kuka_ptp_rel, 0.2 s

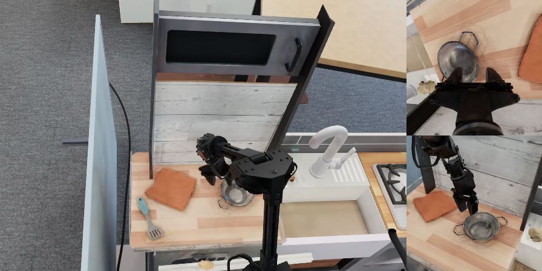R joints 16 23 22 -22 58 49, 288 34 54, -13 -37 -92, 30 87 -39, 41. Camera -196 252 913, 59 -17 -79, -11 -99 13

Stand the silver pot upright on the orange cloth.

PTP_REL {A1 0.02, A2 0.80, A3 -0.13, A4 -0.15, A5 -0.57, A6 0.30}
GRIP(40.1)
